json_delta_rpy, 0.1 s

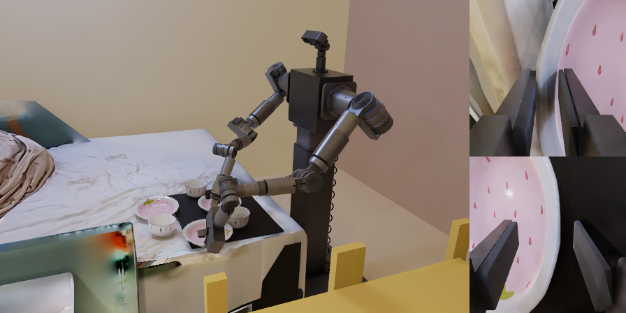R 584 147 62, 51 46 -73, -25 -72 -64, 30. L 661 339 42, 14 -55 -82, -23 -83 51, 11. Camera 1038 1674 905, -32 -88 -34, -94 35 0

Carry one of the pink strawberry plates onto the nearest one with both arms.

{"right": {"position": {"x": 0.1, "y": 0.8, "z": -2.1}}, "left": {"grip": 0.03}}
